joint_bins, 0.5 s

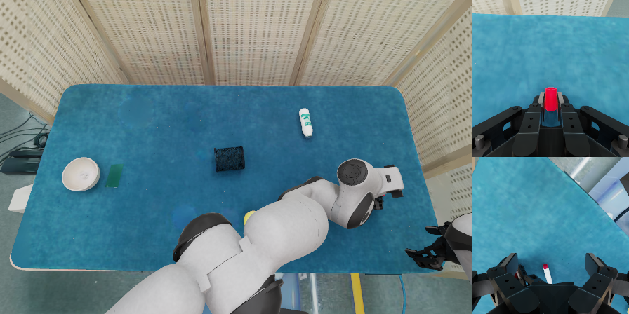R joints -13 -5 -27 -150 22 145 31, 355 -494 144, 17 19 -97, -73 68 0, 85. L joints -42 67 -16 -67 -22 163 10, 512 -450 31, 10 -60 -79, -98 -18 0, 14. Camera 250 4 884, 36 5 -93, 13 -99 0

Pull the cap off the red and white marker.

128 128 128 128 128 129 129 255 128 128 128 129 127 128 128 108
